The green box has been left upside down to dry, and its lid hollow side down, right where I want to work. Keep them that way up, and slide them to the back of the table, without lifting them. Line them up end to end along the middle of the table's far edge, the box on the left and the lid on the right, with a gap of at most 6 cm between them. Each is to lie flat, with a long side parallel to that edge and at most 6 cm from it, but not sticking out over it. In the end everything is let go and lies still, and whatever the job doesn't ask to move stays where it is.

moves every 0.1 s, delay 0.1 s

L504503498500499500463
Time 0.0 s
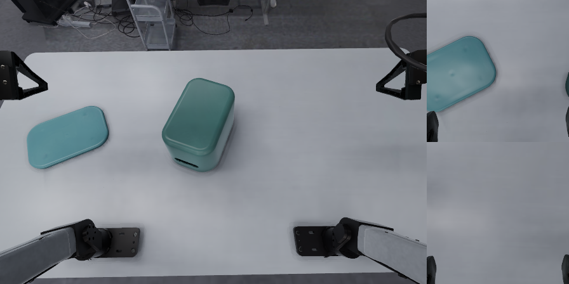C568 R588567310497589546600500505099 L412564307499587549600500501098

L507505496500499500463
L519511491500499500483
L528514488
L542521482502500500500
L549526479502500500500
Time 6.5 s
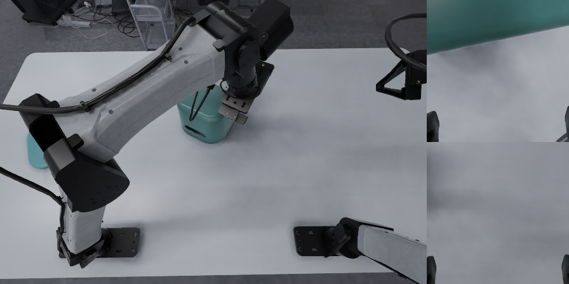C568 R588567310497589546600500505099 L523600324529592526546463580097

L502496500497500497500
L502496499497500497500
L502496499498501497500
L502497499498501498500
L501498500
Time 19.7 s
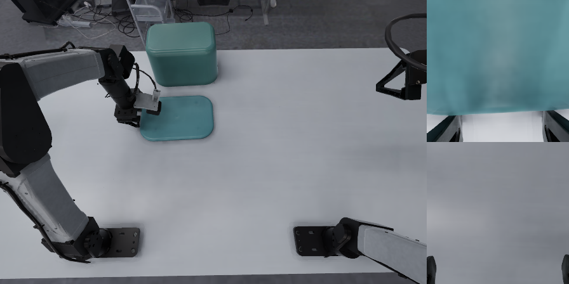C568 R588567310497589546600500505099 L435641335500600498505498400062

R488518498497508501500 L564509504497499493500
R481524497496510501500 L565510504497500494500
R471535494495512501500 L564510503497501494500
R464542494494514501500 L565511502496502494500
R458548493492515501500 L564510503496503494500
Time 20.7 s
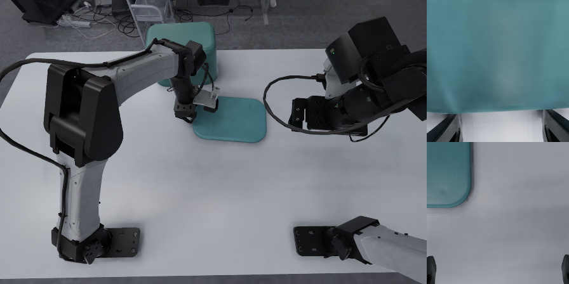C568 R555599305499597525600503492099 L482641339506600497491498400062

R465546495493509498500 L556512493495502495500
R475542496495507497500 L553513493496501495500
R487530498497504497500 L537506500499501496500
R493522498498502497500 L522501504501501497500
R497511500 L511501505
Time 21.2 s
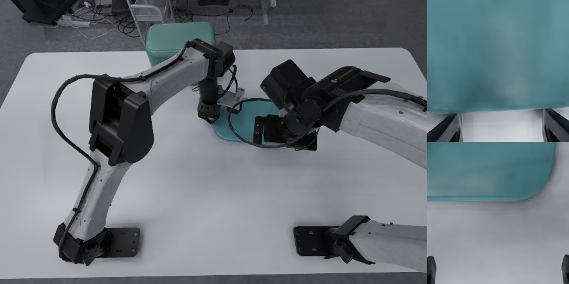C568 R542616303501599515599501487099 L499641338509600497486499401062

R499506500 L507505503
R500504501 L505509501
R501503501 L505510500
R501504501 L505510500
R500503501 L505510500
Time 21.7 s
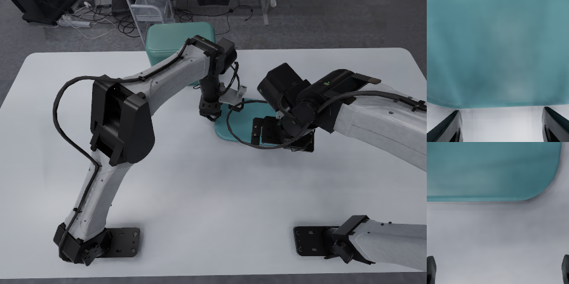C568 R541617303501599515599501486099 L500639340510599499486501401062

R501503500 L504510499
R501502500 L503508499
L503505498
L503501499
L503500499
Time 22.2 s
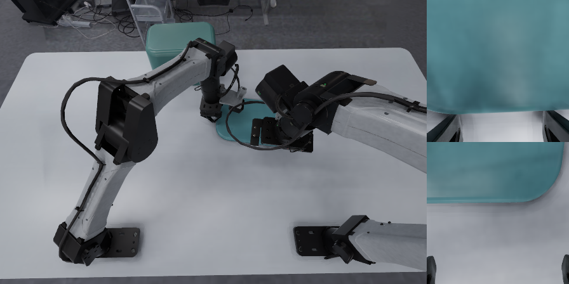C568 R541618303503599515599499486099 L501641340510599498486499401062

L502500499
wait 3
L497497499
L492494499
R496504501500501500500 L481484496500495498500
R493509502 L469475492500489498500
R484520504 L455461485502477495536
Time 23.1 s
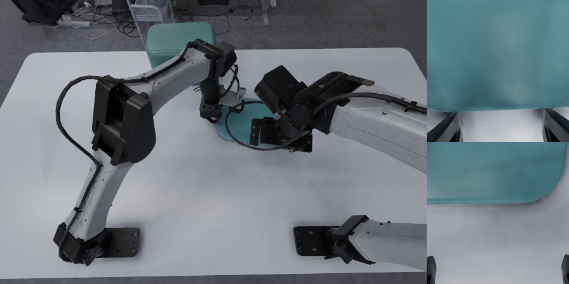C568 R540619303503599516599499486099 L499641338511599496487498401062

R476528505 L446448485506465491536
R476536504 L442437479508459488517
R481540503499501499500 L442434474508458485500
R493536502498500500500 L442443470506460484500
R501532501497499501500 L442452468504462484500
